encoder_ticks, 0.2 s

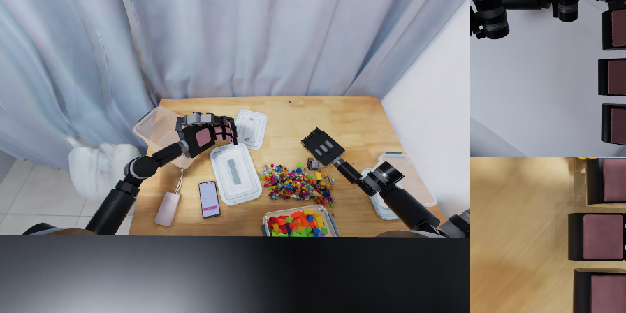R joints 131 -66 -141 -34 1 -36 16, 647 -378 13, 17 69 -71, 96 -26 -2, 13, tips -22 93 160, -31 110 140, -40 123 110, -37 141 85. L joints 59 87 113 63 -59 -28 111, 582 36 334, 61 -45 65, -6 79 61, 44, tips -22 -98 158, -30 -142 158, -36 -163 134, -36 -181 106. Torso joints 17. Base. Camera 114 1 904, 50 1 -86, 1 -100 0
3543,1300,439,1658,2055,1641,2233,13,-22,93,160,-31,110,140,-40,123,110,-37,141,85,2722,3038,3332,2760,1373,1726,3310,44,-22,-98,158,-30,-142,158,-36,-163,134,-36,-181,106,17,0,0,2048

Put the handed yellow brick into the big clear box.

3541,1317,437,1610,2055,1674,2242,12,-23,92,160,-31,110,140,-40,123,110,-37,141,85,2715,3036,3346,2743,1332,1726,3322,43,-22,-98,158,-29,-142,158,-36,-164,134,-35,-181,107,17,0,0,2048
